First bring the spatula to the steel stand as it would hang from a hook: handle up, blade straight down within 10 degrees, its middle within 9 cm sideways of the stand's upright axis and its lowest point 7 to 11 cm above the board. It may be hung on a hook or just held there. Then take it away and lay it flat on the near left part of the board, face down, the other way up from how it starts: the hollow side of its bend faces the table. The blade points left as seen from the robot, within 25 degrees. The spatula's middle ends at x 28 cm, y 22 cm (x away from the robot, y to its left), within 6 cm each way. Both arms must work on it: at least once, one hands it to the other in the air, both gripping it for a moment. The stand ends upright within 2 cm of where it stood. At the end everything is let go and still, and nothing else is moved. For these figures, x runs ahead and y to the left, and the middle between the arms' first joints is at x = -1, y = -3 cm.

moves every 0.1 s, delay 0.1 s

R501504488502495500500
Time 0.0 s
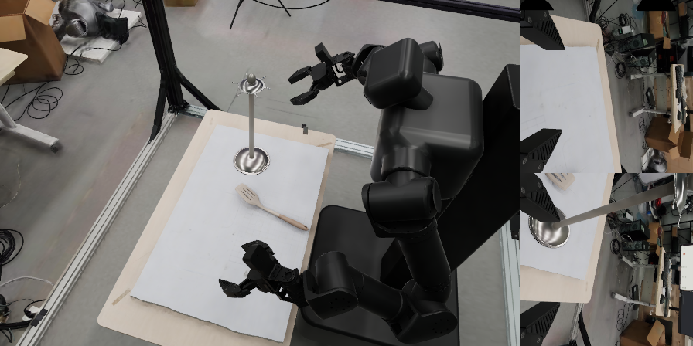C553 R522736516417555498498500600108e643726479 L479745352430560539549501587108e603726321

R503508477503491499500
R505513471505486498493
R505512471506482498493e530476521
R506515472506481497491e527474528
R507515474507482497493
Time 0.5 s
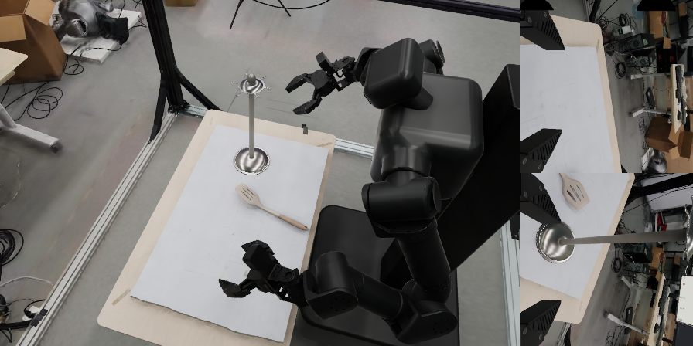C553 R523739503420557482472491596101e653719485 L479745352430560539549501587108e603726321

R506514471507482498493
R505514471507482498495
R505514471506481498494
R505513472506481498495
R505513473507482498493
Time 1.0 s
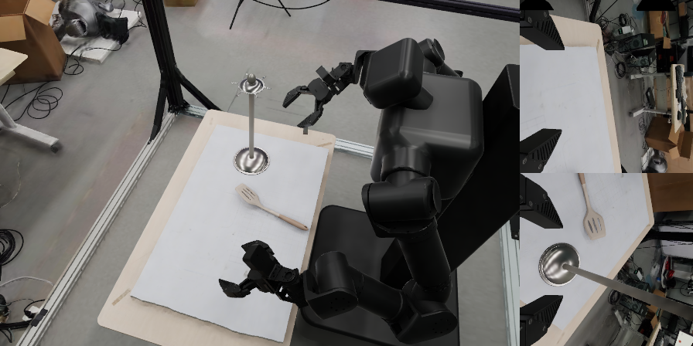C553 R525745489430561464442481579093e657711497 L479745352430560539549501587108e603726321

R505513472507482498495
R505513472506481498493
R504513472506481498495
R503512473507482499493
R503511472507481499495
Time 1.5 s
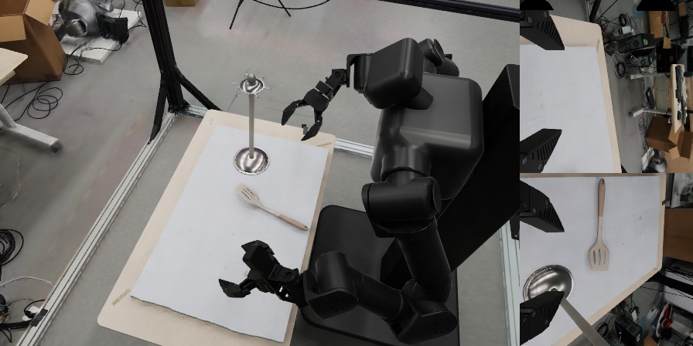C553 R528751475445568451420474554084e651706510 L479745352430560539549501587108e603726321

R503511472507481498494
R502511473507481499500
R502511472507481499494
R502512473507481499495
R501510473507481499493
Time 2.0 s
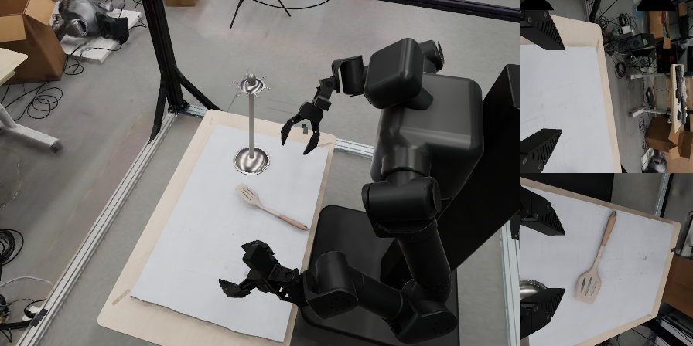C553 R530756462463575445407472524077e639704521 L479745352430560539549501587108e603726321

R501511474507481499495
R500510473506481500493
R499510474506482500495
R498510473507482499493
R498510471506482500495
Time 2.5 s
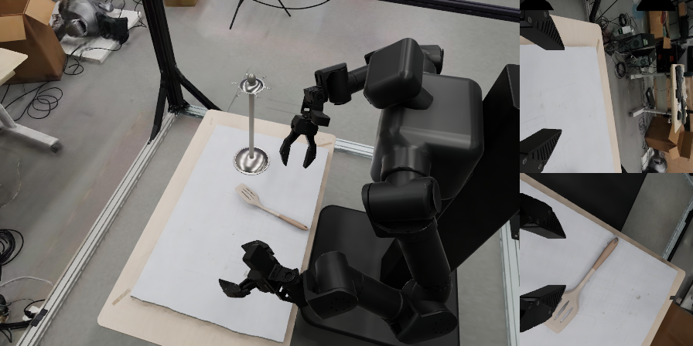C553 R532763447486583447405474484068e619708524 L479745352430560539549501587108e603726321

R497509471506481500494
R498511472506481499495
R496510472506482500493
R497511473506482500495
R496511472506481499494
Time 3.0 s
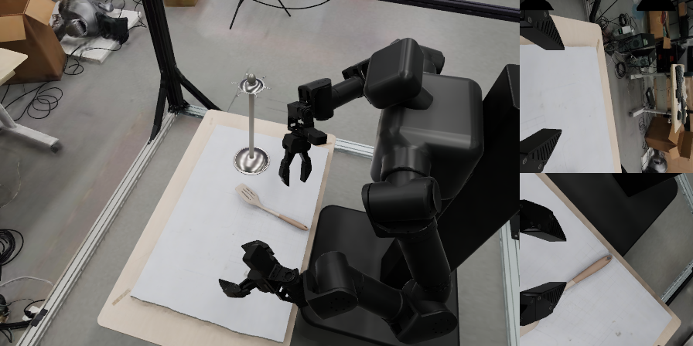C553 R532769435502589454414478454060e602716517 L479745352430560539549501587108e603726321

R495512473506482499495
R494513474506482500493e455499482
R494513477506483500495e456494485
R495508486504489500500
R495507489503491500500
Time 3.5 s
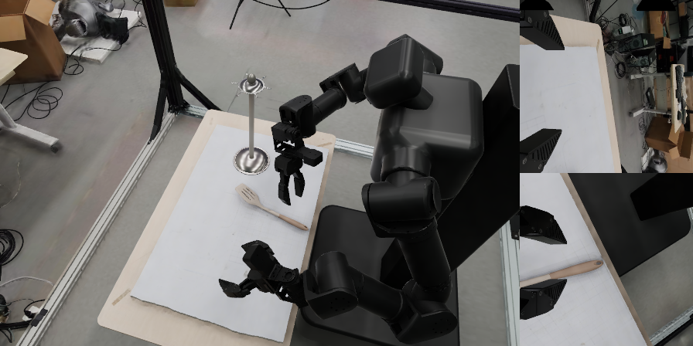C553 R530775422516593466433485427052e581717507 L479745352430560539549501587108e603726321

R495509490504490499500
R494507489504491499500e472490491
R494506492503493500500e475487496
R495505497502495501500
R496504497502495500500
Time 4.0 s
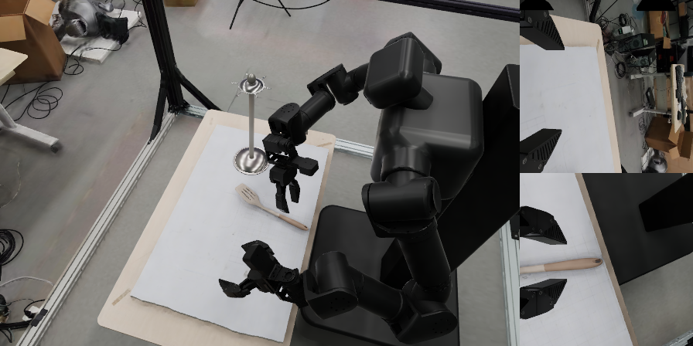C553 R528779418521594474444490418052e570714502 L479745352430560539549501587108e603726321

R496504497502495500500
R494504497502495500500e482489497
R495505498502495499500e481486498
R494503500502496500500
R497502499
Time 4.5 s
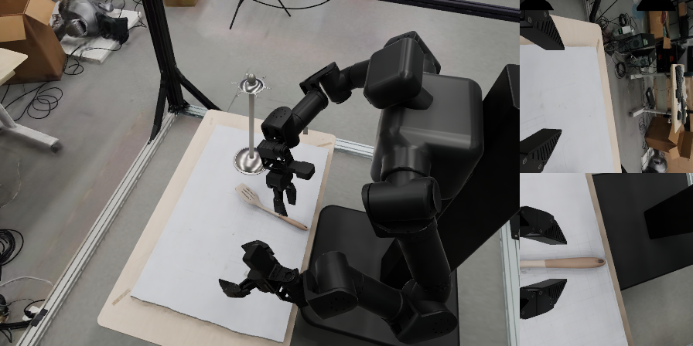C553 R526781417523595479450493414052e565711500 L479745352430560539549501587108e603726321

hold
hold
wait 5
R502508497
R504517495
R507521495
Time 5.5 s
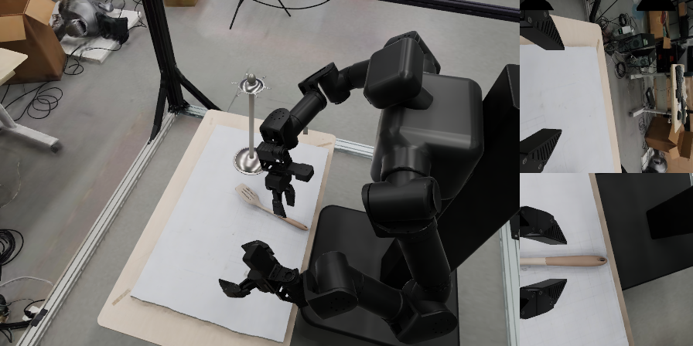C553 R526784416523595479451492413052e563711499 L479745352430560539549501587108e603726321

R507518496
R505515497e497499498
R503509499e496496500
R501506501501499500500
R501506500
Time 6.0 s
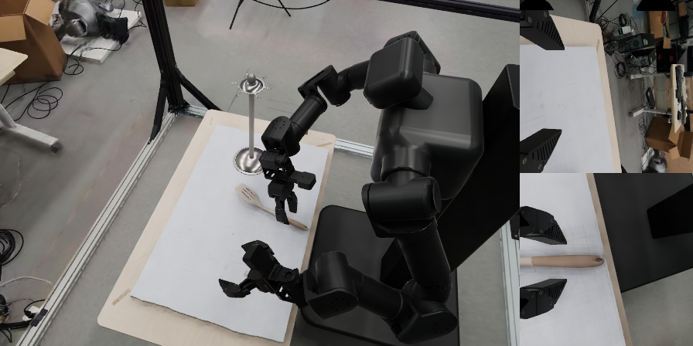C553 R528790415524595479451493413052e563712497 L479745352430560539549501587108e603726321

R502507499
R502507499
R502508499
R503508498
R503506499
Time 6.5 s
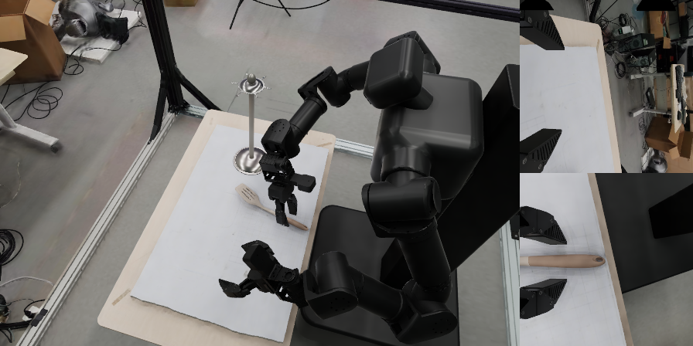C553 R528793414523595479451493413052e563712496 L479745352430560539549501587108e603726321

R502503499500500500460
R500502500500500500460
R501501500500500500460
R501501500500500500474
R501501500500500500478
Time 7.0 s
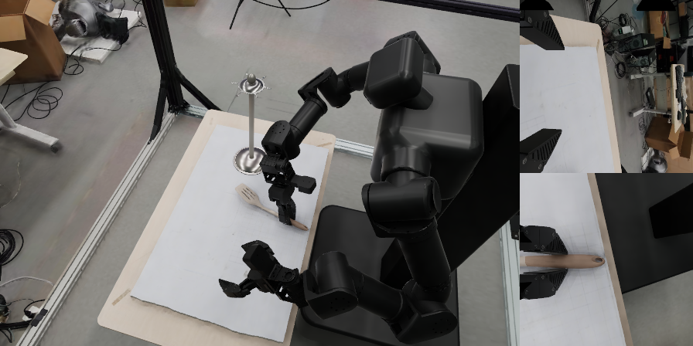C553 R528794414523595479451493413022e563712496 L479745352430560539549501587108e603726321

R501500500500500500478
R501500500500500500478
hold
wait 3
R502492501 L508500509501504503495
R504483501 L516501518502508505495
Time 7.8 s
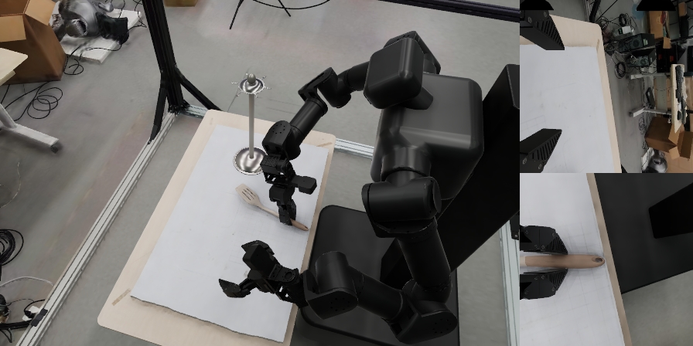C553 R529793414523595479452493413022e564712497 L480743353429557541551502586108e606725320

R504478500495501499490 L522506521503512506491
R503478500490502499490 L522505521503515508493e528477488
R502480504489504498490 L523508519503515508491e522477484
R504479503489504498490 L522508519503515508493
R503479503489504498490 L522507521504515508491
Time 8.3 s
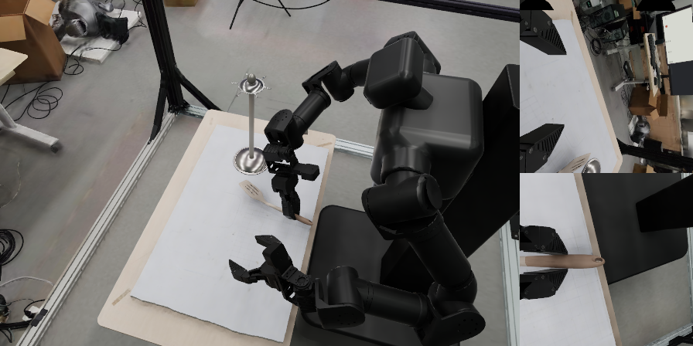C553 R532783414525590464448482417022e569711505 L490744365434543562571508570096e616717317

R503478502488503498490 L521505521504515509493
R502479503488503498490 L520506521504515509491e495492486
R502479504489504498490 L519506521504516509493e490494483
R503479505489504498490 L521506521503516508491
R503479504488503498490 L519504522504515509493
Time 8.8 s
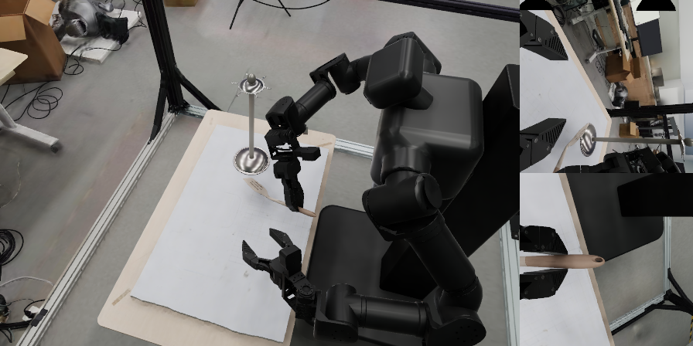C553 R534772415527579444442467426022e575710513 L501745377449527582586518548083e614716314

R502479505489504498490 L518503523504515510491
R501480506489504498490 L517504522504515510494
R502479506489503498490 L516503523504515510491
R502480506489504498490 L516503523503516509493
R501481507489504498490 L516503524503516509491
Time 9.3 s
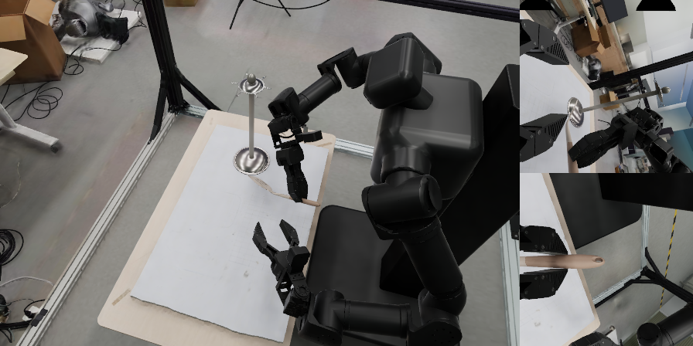C553 R536762416526566429437456436022e581708518 L509746388468515594591531526073e606721314

R501481507489504498490 L515502524504515510493
R500481507489504498490e514502504 L515502525504515510491
R501480508489504498490e514503503 L515502525504516510493
R501481508488504497490 L514502526504516510491
R500481508488504497490 L512501526504516510494
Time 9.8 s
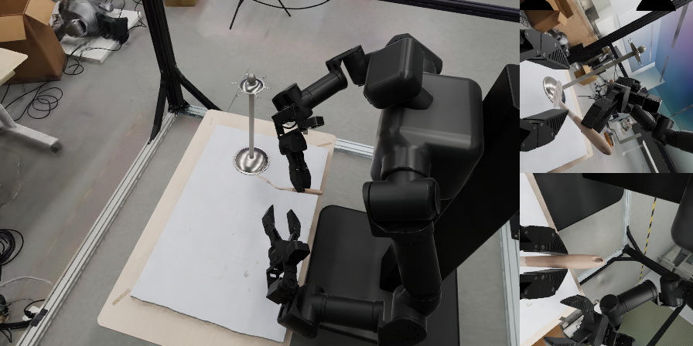C553 R538751419524548416431447450022e588708521 L518746400495505600588547502060e592728318

R500482508489504498490 L511500526504515510491
R500483508490504498490 L509500525504514509493
R500489506494503499490 L505500517503509506495
R499491505495502499490 L502499514502507505500
R499489505494502499490 L503500514502508505500
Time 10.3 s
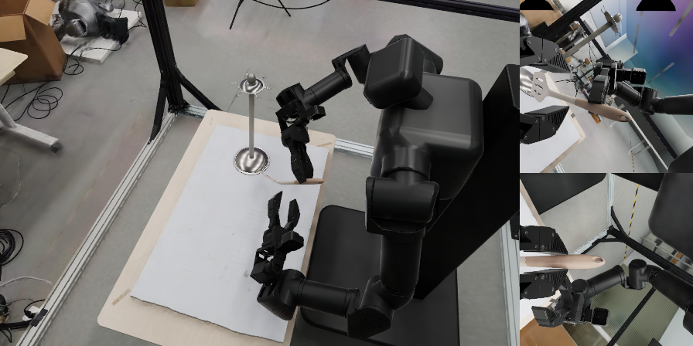C553 R538742422521531407427442464022e592708523 L524747412519501598578561485051e577733326

R499491505495502499490 L502499514502508504500
R499493505496502499490 L502500511502506503500
R499494504497501500490 L501500508502504503500
R499495503496501500490 L501500507501504503500
R498494503495502499490 L500499507501505503500e483498502
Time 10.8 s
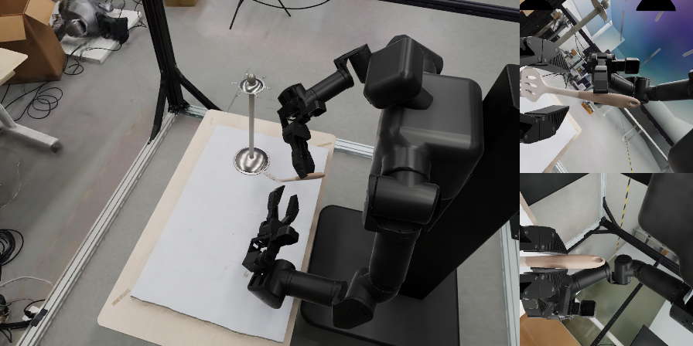C553 R539738423519524405425441470022e594709523 L525747417529500596572566478050e569734331

R498494503495502499490 L500499507502505503500e481497501
R499493502495502499490 L500501506501505503500
R498494502496502499490 L500501506501505503500
R499497502 L500499504501502502500
R498498501 L500499502
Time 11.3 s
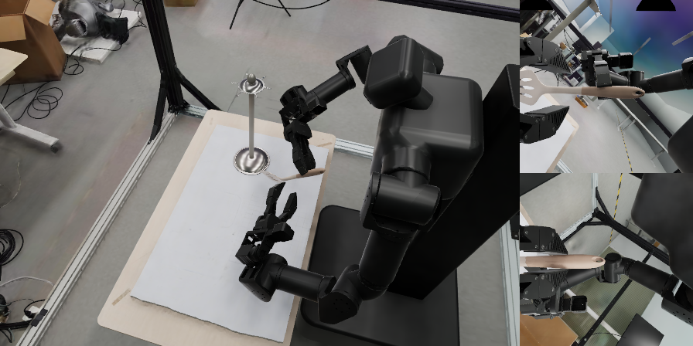C553 R539736424517517403423440476022e595709523 L524747419536499593567570475050e562734333

R498499501 Le498498497
R498499501
R498499501
R498499501
hold
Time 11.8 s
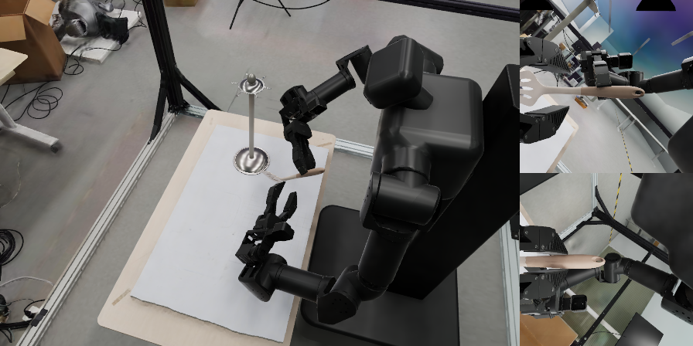C553 R539736424517517403423440476022e595709523 L525747419536499593567570475050e562734333

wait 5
L502501507
L505501514
L507499517
L507499516
L504499509
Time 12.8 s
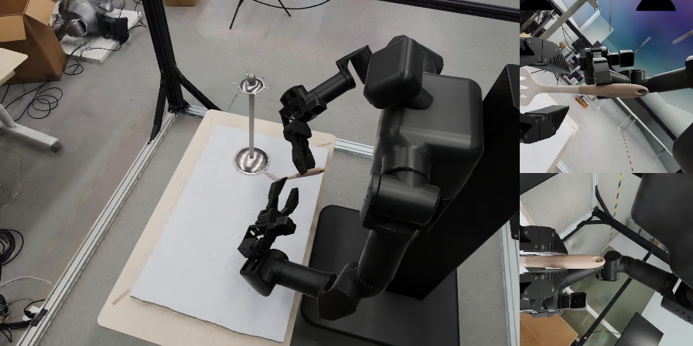C553 R538736425517517403423440477022e595709523 L527748426536500593566570475050e563735335

L503499508
L504499509e499500500
L504499510e498500500
L504501506
L502499505
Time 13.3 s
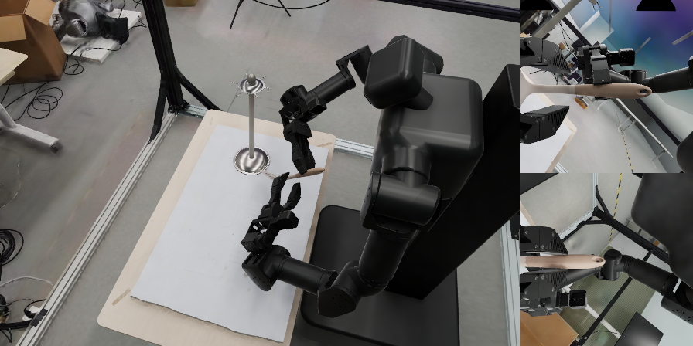C553 R538736425517517403423440477022e595709523 L528748429536499593567570475050e563735337

L502499506
L503499506500501499500
L503499506
L503498506
L502498504501500500460
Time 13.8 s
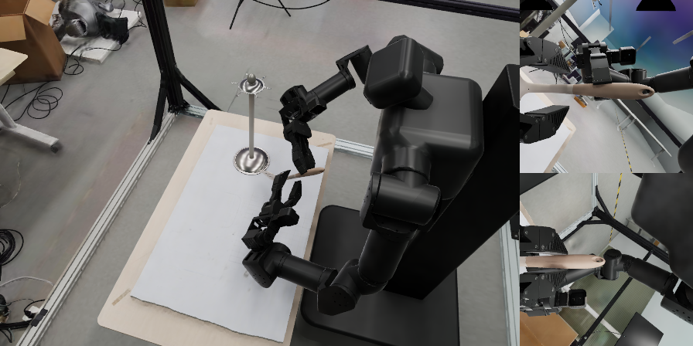C553 R538736425517517403423440477022e595709523 L529747432537500593567570474050e563735337

L501499502501500500460e498499497
L500500501500500500460e498499496
L500501499499500500477
L500499500500500500486
L500500500500500500486
